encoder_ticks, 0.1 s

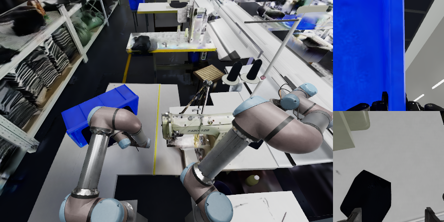R joints 31 -56 75 -104 -76 42, 520 -716 345, 16 20 -97, 97 -20 12, 88. L joints 79 -23 101 -285 -44 112, 643 432 337, 76 58 31, -22 -21 95, 20. Camera -69 -17 1158, 64 -2 -77, -5 -100 -1
2398,1408,2902,870,1188,2521,88,2942,1791,3201,-1195,1549,3322,20

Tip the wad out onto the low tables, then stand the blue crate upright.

2398,1408,2902,870,1188,2521,87,2917,1815,3196,-1298,1550,3392,0
